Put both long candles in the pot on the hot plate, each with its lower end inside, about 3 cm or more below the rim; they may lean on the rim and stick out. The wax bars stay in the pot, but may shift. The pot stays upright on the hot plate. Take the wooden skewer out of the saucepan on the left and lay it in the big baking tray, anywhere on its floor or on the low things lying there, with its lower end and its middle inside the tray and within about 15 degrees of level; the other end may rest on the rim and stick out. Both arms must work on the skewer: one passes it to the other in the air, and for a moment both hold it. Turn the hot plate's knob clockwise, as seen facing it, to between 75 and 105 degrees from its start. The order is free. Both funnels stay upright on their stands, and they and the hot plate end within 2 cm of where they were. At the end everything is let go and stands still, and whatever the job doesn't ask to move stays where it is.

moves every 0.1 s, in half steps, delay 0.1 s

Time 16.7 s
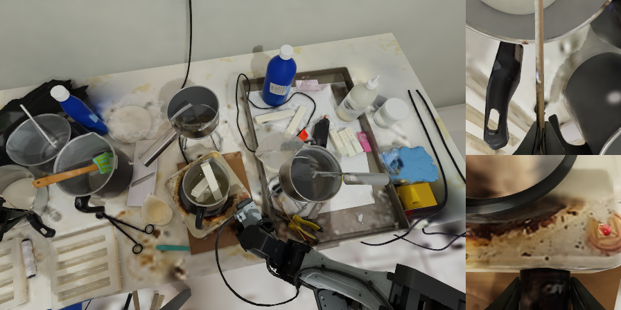C569 R506692275455569556581506558033 L371661274514594530523468592004

R502500498486502522500
R502500498491502513500
R502500498494502509500
R502500500496502509500
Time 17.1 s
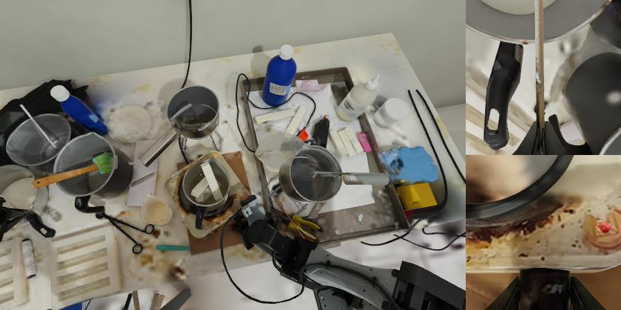C569 R506692275449569552580516557033 L371661274514594530523468592004

R504500501497502507500
R504500501497502507500
R504500501497502507500
R504500501497502507500
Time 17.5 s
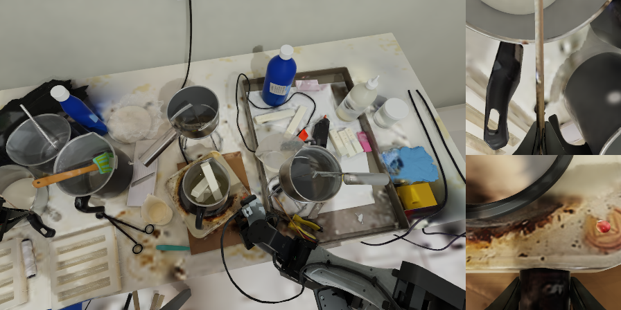C569 R506692275449569551580517557033 L371661274514594530523468592004

R504500501497504507516
R504500501499502508516
R502500498499502506510
R500498500499502506500
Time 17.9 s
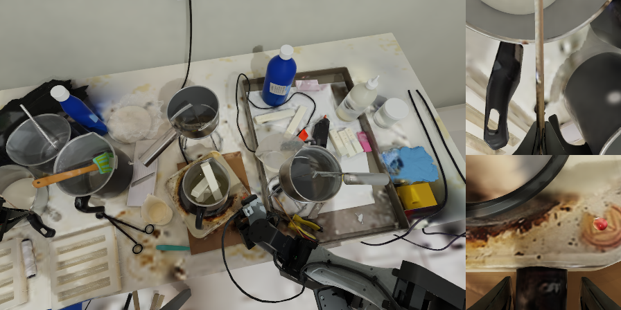C569 R507693275449569551580518557048 L371661274514594530523468592004

R494492501501502506500
R494492501501500506500
R508482491 L523484488509506504500
R520470479 L543466476517510507500
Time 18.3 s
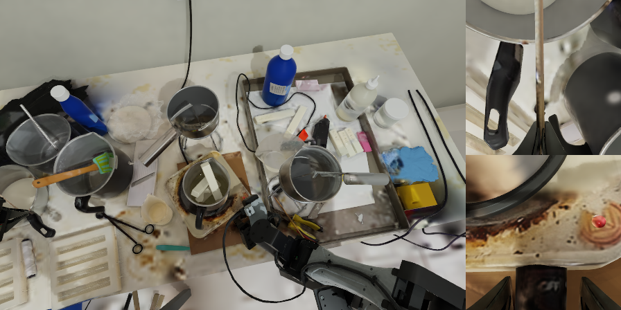C569 R507693275447568551580520556048 L371662274514594530523468592004

R528456471 L561448467527516509500
R528432473500506502500 L573422469538522515500
R527424475496510501500 L581416471546528517500
R518406489489522502500 L590418466548530515500
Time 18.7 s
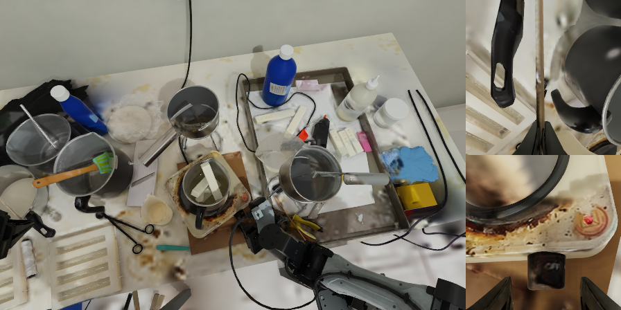C569 R510684272444565551580524556048 L382654266511592538530460587004

R507386507485530503500 L594418467550532516500
R497386518483534503500 L582428475544530513500
R503402517484532501500 L571440481539528511500
R512426510482530497500 L561450487533526508500
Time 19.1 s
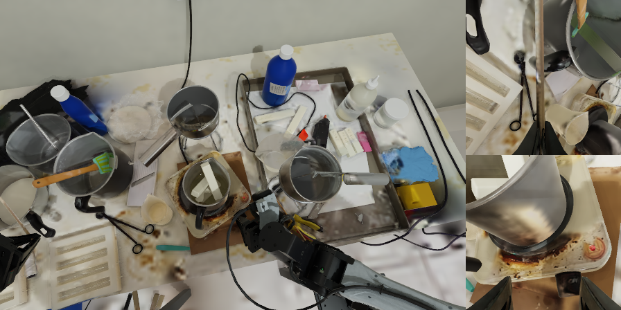C569 R507665274445564554583533545048 L397641258509582556544446572004

R517452505485524495500 L546470492524522504500
R514446511486524497500 L550474493522522504500
R513438517486524497500 L561480491520524504500
R510422524484526499500 L572480485520528504500
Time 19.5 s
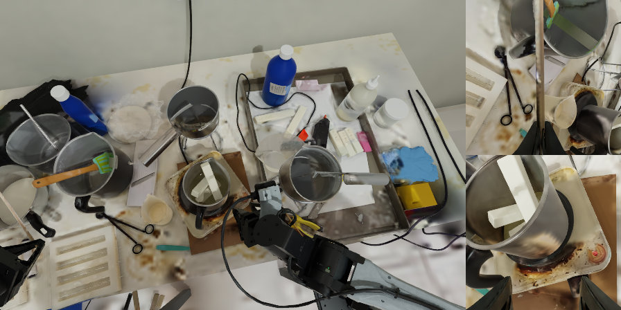C569 R506655276449567554586539533048 L405635255510576564552441561004

R510438520488520500500 L559482491518524501500
R520446524486520497495 L562492494514526501500
R524450525480518496495 L570506495509528498500
R520434534478518500500 L583512493508534500500
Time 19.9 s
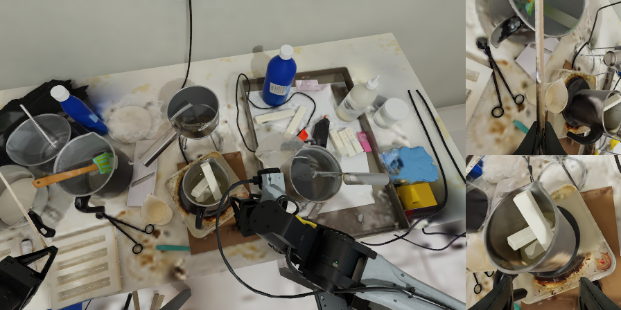C569 R505643280452568555587544521046 L414633252515572568560438551004

R516444521482512501500 L564506496508526500500
R517448517478510500500 L564506498508526500500
R517454517474510499500 L569510503506528499500
R514440531471512503500 L582514505504532499500
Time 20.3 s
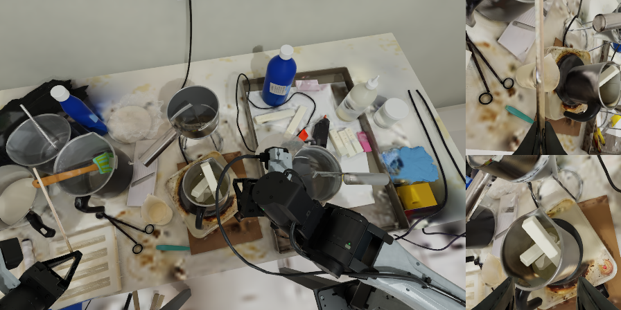C569 R506632287454571554587549510044 L426635250524570567567438541004

R515452519477508502500 L559508509506522501500
R513454515475508503495 L554504514508520501500
R513454515471508503495 L555500521507520503500
R511440529468510506500 L571500524507524503500
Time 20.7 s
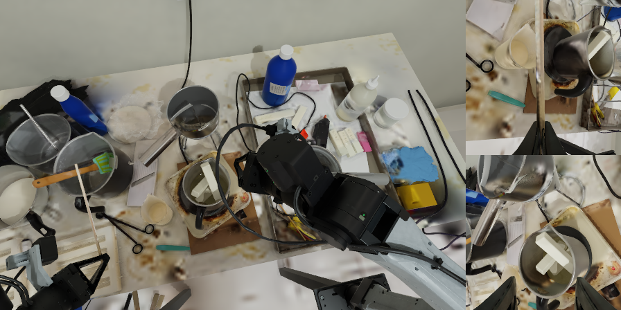C569 R506621294453573550584554499041 L439637249535570562573438529004

R515458517473508503500 L550498524507516503500
R518488493478502498500 L550496528509514504500
R517512473483498493500 L555492533509516504500
R513514476489496494500 L575488535511524504500
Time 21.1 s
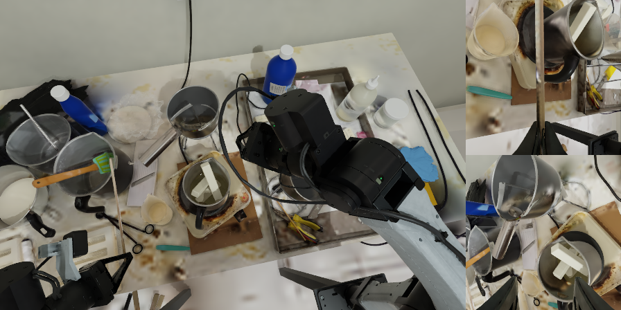C569 R506614301452575546581558489040 L450637249543570557577439517004

R507506483493498495500 L551490534510514502500
R507502487497498495500 L552488538510514502500
R507502487 L559486542512516502500
R505498493 L582482542513524505500
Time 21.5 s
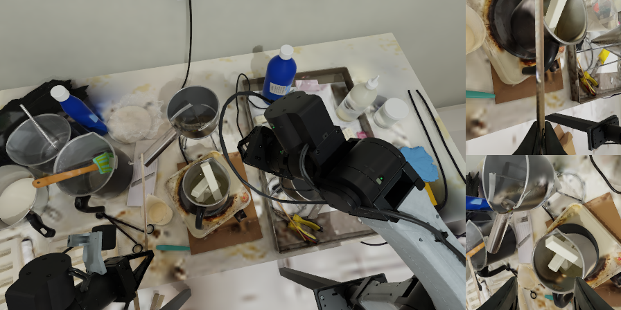C569 R507615299453577543582556488040 L461638251549570552580440507004

R503496494 L560476540514516501500
R501494496 L559466542518516499500
R498494498 L565466543518518499500
R498496498 L582468540516524501500
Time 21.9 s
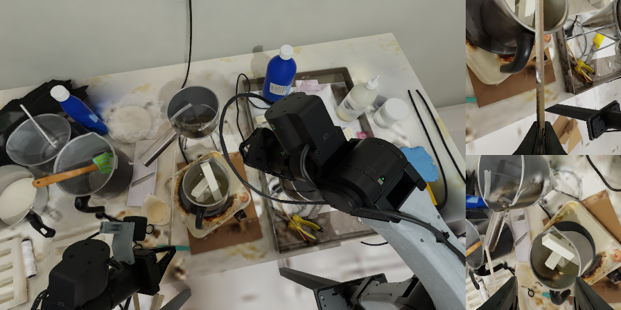C569 R508615299454578542582555487040 L472638253553571546581442496004

R498496500 L566472539515518499500
L556474537515516499500
L549474534515514499500
L551474532515514499500
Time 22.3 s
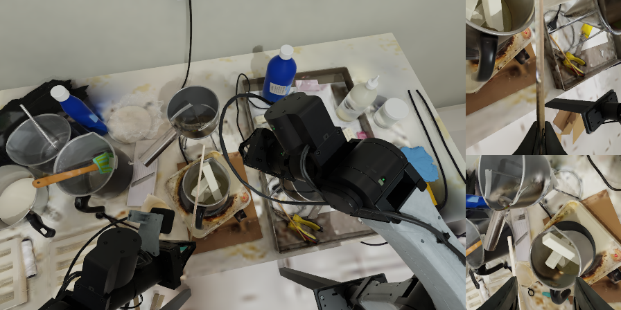C569 R508615298454578542582555487040 L482637255557571541581443486004

L545476529515514499500
L539478528515512499500
L534478527515510499500
L532480526515510497500
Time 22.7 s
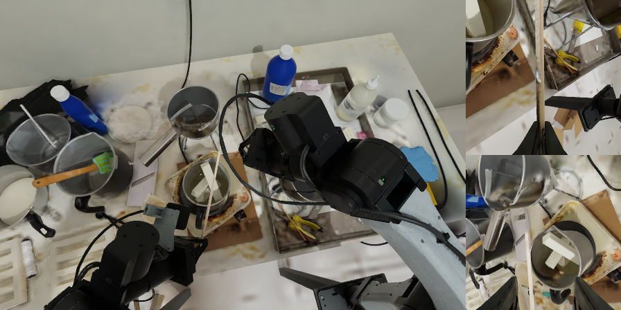C569 R508615298454578542582555487040 L487637256559571538580443480004

L530480526513510496500
L530480526513510498500
L532478524513510498500
L526480523513508496500
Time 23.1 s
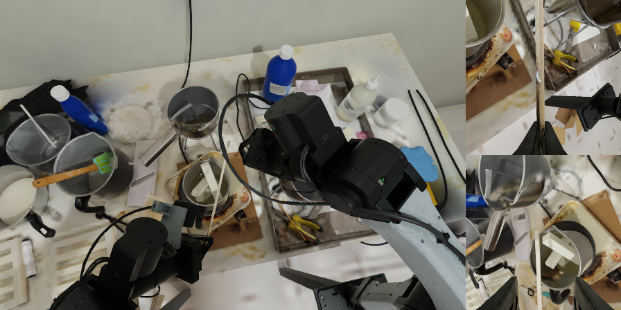C569 R508615298454578542583555488040 L490637257560571537580444477004

L518482522511506496500
L514482521511504496500
L512484521511504498500
L512484521511504498500
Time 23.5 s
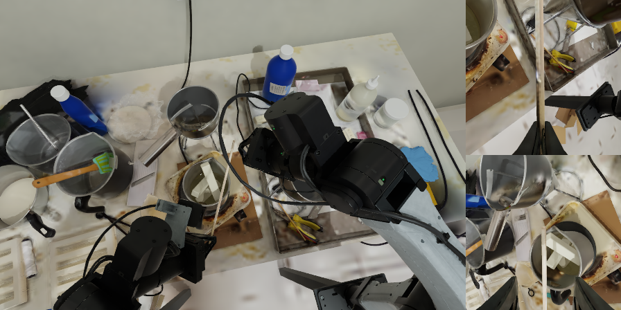C569 R508615299454578542582555488040 L491636258561570536579444475004

L512484521509504498500
L511486516509504498500
L508490510507502497500
L503494505
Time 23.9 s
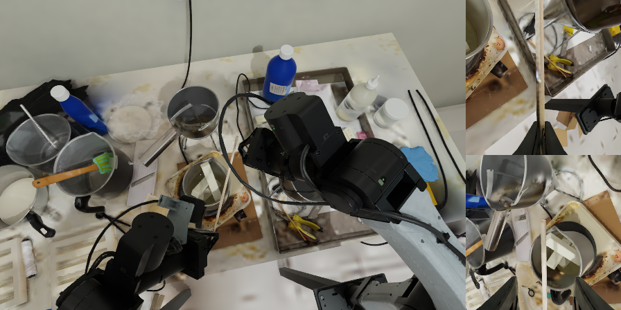C569 R508615299454578542582555488040 L493635260562569538579445472004

hold
hold
hold
hold
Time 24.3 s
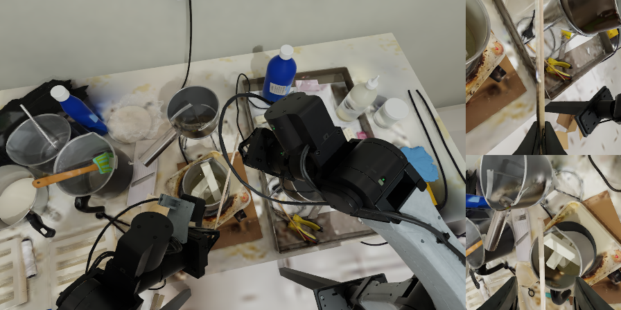C569 R508615299454578542582555488040 L493634260562568539578445471004

R490516512500500500494
R479528523500500500494
R477534524498500500494
R474542528496500497495
R474548528
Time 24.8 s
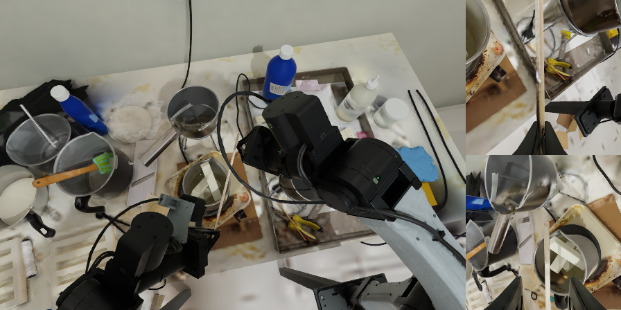C569 R506615300452576543581557489032 L493634260562568539578445471004

R474550528494500497500
R482544521
R484538517
R487536516
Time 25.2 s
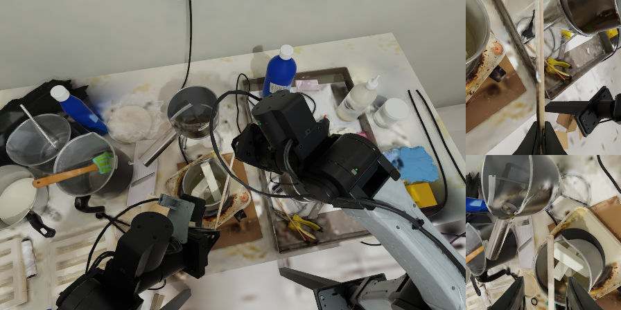C569 R503619303452577543582557489031 L493634260562568539578445471004

R485540515
R487542516495500495500
R487542514495500495500
R487540514495500495500
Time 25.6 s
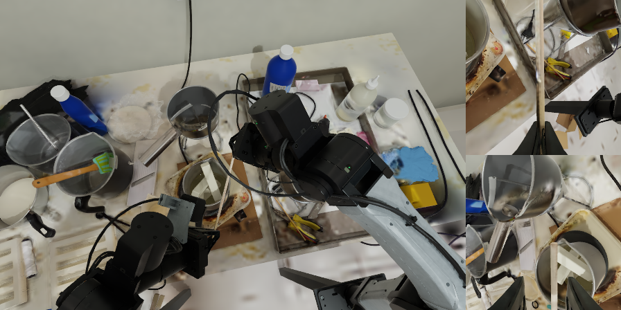C569 R502620304452576544581557489031 L493634260563568539578444471004

R490538512495500495500
R490536510495500495500
R492534509495500495500
R495532507495500495500
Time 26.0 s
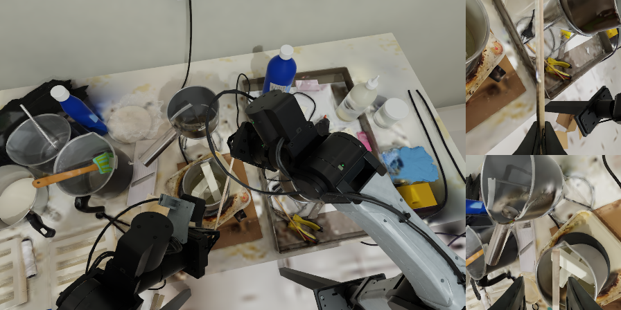C569 R501621305452576544581557489031 L493634260563568539578444471004

R495532505495500495494
R497532506493500495494
R497532506493500495488
R497526504495500495488
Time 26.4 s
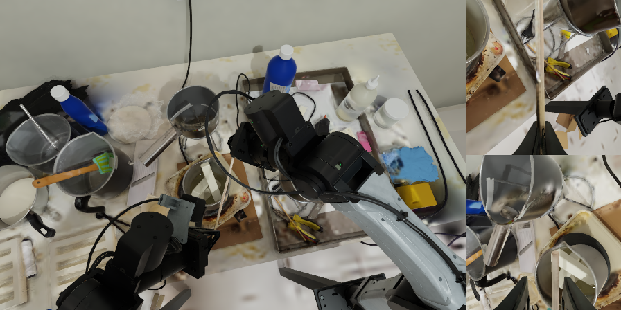C569 R500622306452576543581557489023 L493634260563568539578444471004

R500518502496500497489
R500506500498500500491
R500500500500500500493
R500496500500500500495
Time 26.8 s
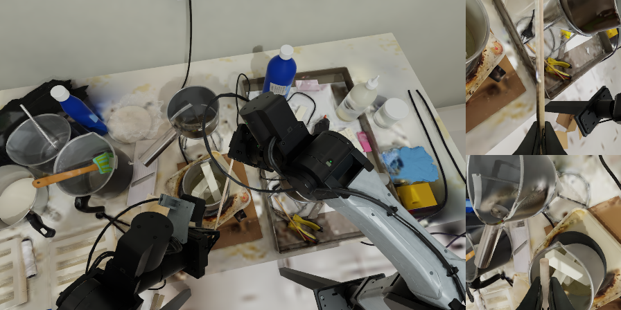C569 R500626306454578542583555488006 L493634260563568539578444471004

hold
hold
hold
R500496500500502502504
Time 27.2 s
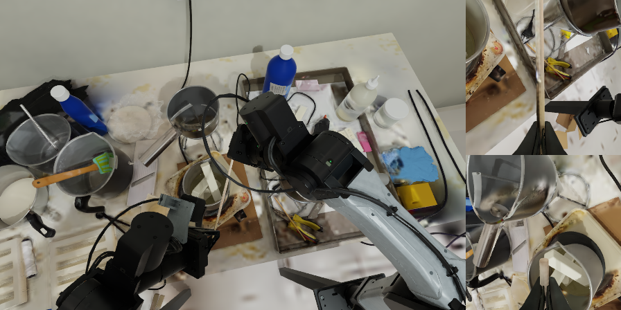C569 R500626306454579542583554489004 L493634260563568539578444471004

R500496502
R500496502
R500496502
R500494500
R500496500
R500496500
R500496502
R500496500
R500496500
R500496500
R500496502
R500496502
R498496500
R498496500
R500496502
R500496502
R500496502
R498496500
R500496500
R498496500
R500496502
R500496502
R500496502
R498496500
R498496500
L500502500500500500531
R500496502 L500502500500500500531
L502498500500500500517
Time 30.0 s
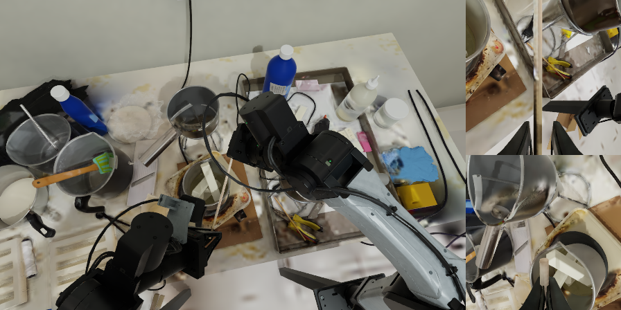C569 R500625306453578542582556487004 L493635260562568538578444472026

R505504495501496494500 L502494502
R507508493499494494500 L502494502
R507508493499496494500 L502494502
R507508495499496494500 L481474490
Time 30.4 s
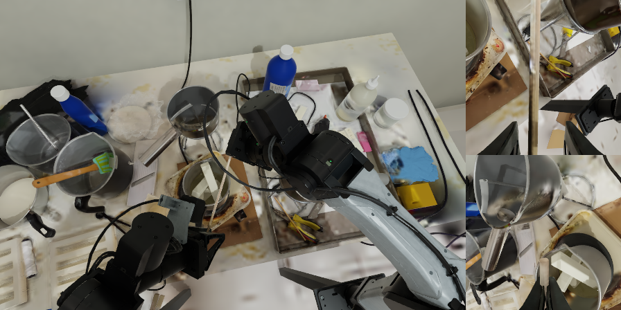C569 R499625307453577543581558486004 L493635260562568538578444472034

R505506493499496494500 L463454481
R505506495499496496500 L465454479
R505504497 L447454480503498505506
L433470479500496510506
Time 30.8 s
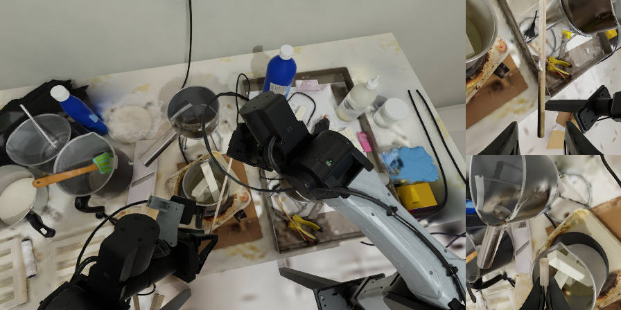C569 R500625306454578542582556488004 L489630259562568539578444472035

L434482483497494514500
R529494495503496494500 L426492484497492518512
R558488495506492489500 L421500487496490522512
R585482494509488483500 L405504494497484526507
